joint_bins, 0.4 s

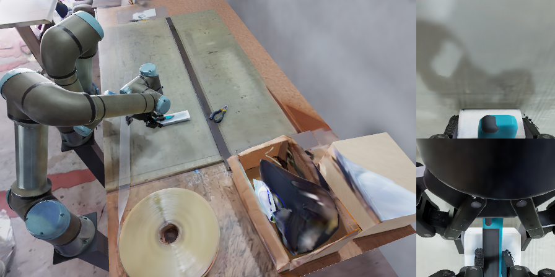R joints 127 -58 92 -125 -92 38, 449 225 50, 3 0 -100, 1 100 0, 19. L joints 49 -63 160 -222 -64 -32, 434 226 21, 66 1 -75, 0 100 1, 61. Camera 429 -675 998, 18 58 -80, 95 -30 0

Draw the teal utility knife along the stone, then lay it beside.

129 127 129 131 130 129 0 128 128 128 128 128 128 58
